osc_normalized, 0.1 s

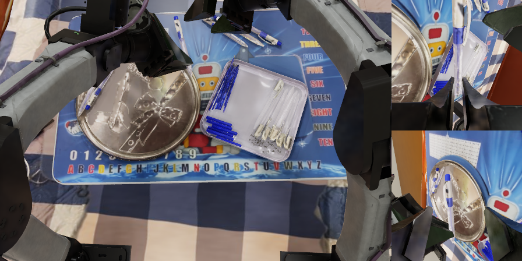R 471 17 132, 28 73 -62, 14 -67 -73, 73. L 390 54 113, 44 -60 -67, 19 -67 72, 10. Camera 53 8 733, 30 3 -95, 4 -100 -2

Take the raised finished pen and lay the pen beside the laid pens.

[0.000, 0.003, -0.001, 0.000, 0.000, 0.000, -0.70, 0.007, -0.017, 0.004, -0.015, 0.002, 0.012, 1.00]
